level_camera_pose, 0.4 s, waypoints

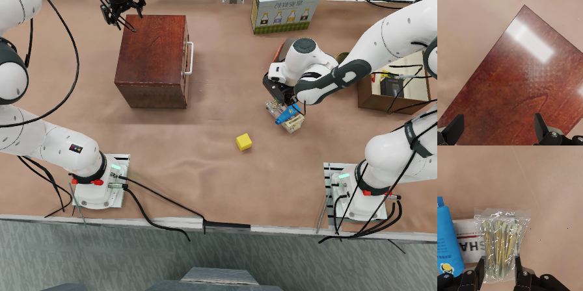R 276 1030 586, 0 100 0, -53 0 85, 40. L -327 749 749, 0 100 0, 80 0 60, 88. Camera 1080, 0 94 34, 100 0 0
R569758396500600500447500585040 L418687437500600500580500560088

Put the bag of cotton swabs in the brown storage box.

R572745398500600500450500587000
